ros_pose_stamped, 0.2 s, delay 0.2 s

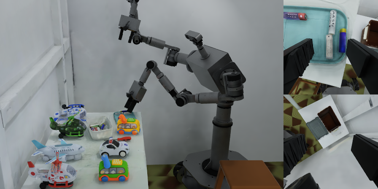R 416 -404 373, 31 3 -95, 65 -73 19, 72. L 546 79 43, 47 -3 -88, -6 -100 0, 57. Camera 1057 1743 766, -32 -88 -34, -94 34 0
right_pose: {position: {x: 0.4162, y: -0.4044, z: 0.3726}, orientation: {x: 0.919, y: 0.363, z: 0.150, w: 0.044}}
right_gripper: {position: 0.0719}
left_pose: {position: {x: 0.5457, y: 0.0789, z: 0.0432}, orientation: {x: 0.970, y: -0.030, z: 0.241, w: 0.009}}
left_gripper: {position: 0.0565}

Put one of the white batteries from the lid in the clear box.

right_pose: {position: {x: 0.4162, y: -0.4044, z: 0.3726}, orientation: {x: 0.919, y: 0.362, z: 0.150, w: 0.044}}
left_pose: {position: {x: 0.5456, y: 0.0811, z: 0.0423}, orientation: {x: 0.969, y: -0.030, z: 0.245, w: 0.007}}
left_gripper: {position: 0.0557}
